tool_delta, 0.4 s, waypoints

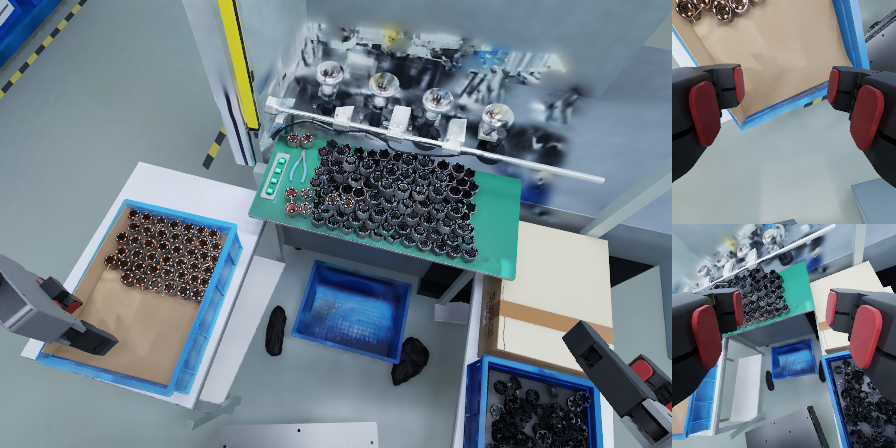R 423 612 95, 0 61 79, 86 40 -31, 106. L -516 889 194, 1 100 -1, 74 -1 -68, 106. Base. Head 0 32. Camera 1216, 2 89 45, 100 -2 0

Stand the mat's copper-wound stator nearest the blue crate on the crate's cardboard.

L500500500500500500500 B520494498
